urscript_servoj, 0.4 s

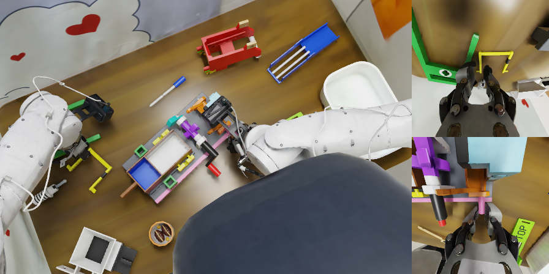R joints -29 -39 -3 -119 -21 55 45, 345 -134 62, 40 11 -91, 33 -94 3, 13. L joints -1 -65 31 -63 8 -26 -56, 475 242 51, -3 8 -100, -92 -40 -1, 16. Camera 179 25 1030, 20 -9 -98, -42 -91 0
servoj([-0.4983, -0.6888, -0.0512, -2.0808, -0.3653, 0.9521, 0.7835]) # right
rq_move(227) # right
servoj([-0.0161, -1.1262, 0.5341, -1.0973, 0.1416, -0.4528, -0.9776]) # left
rq_move(222) # left

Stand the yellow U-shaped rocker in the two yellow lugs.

rq_move(255) # right
servoj([0.0186, -1.1532, 0.5360, -1.0424, 0.1422, -0.4634, -0.9619]) # left
rq_move(223) # left
